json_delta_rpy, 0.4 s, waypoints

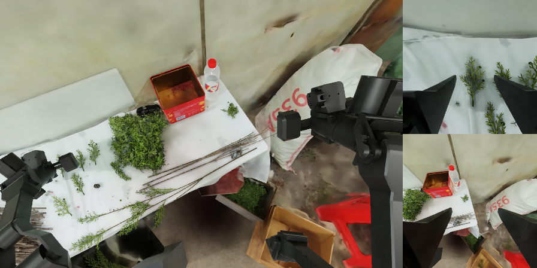R 330 -315 340, 74 -2 -67, -3 -100 0, 86. L 502 481 39, 60 10 -79, 17 -99 0, 72. Camera 149 -3 769, 40 -11 -91, -28 -96 0

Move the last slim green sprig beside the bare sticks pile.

{"right": {"position": {"x": 0.0, "y": 0.1, "z": -0.1}, "rotation": {"roll": 0.1, "pitch": 0.1, "yaw": 0.0}}, "left": {"position": {"x": -9.4, "y": -5.4, "z": 23.0}, "rotation": {"roll": 0.0, "pitch": 0.0, "yaw": -0.1}, "grip": 0.81}}
